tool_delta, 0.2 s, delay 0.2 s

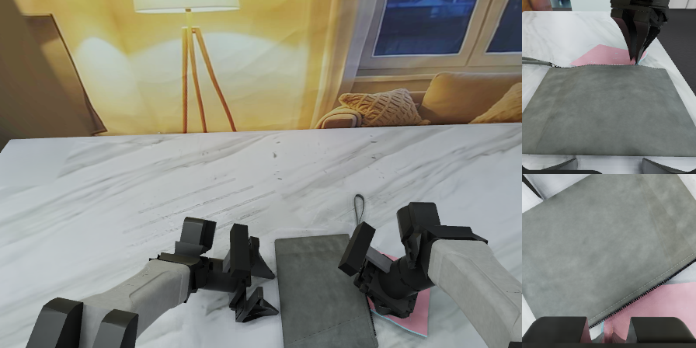R 216 665 310, -34 92 20, 48 -1 88, 7. L 7 686 354, 93 37 6, 7 0 -100, 74. Camera 696, -1 70 71, 100 2 0

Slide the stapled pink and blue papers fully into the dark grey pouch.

R489490500513502470493 L487506506499499498501
